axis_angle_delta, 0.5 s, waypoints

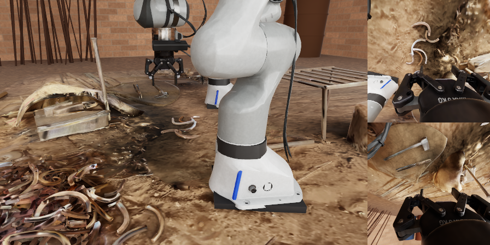R 354 -431 406, 50 1 -86, -2 100 0, 88. L 240 -48 175, 2 -3 -100, 95 31 1, 88. Camera 98 936 383, 6 -94 -35, -100 -6 0

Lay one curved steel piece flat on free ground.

left position: -4.6 -3.1 -3.0; rotation: 0.27 0.22 -0.94 6.5
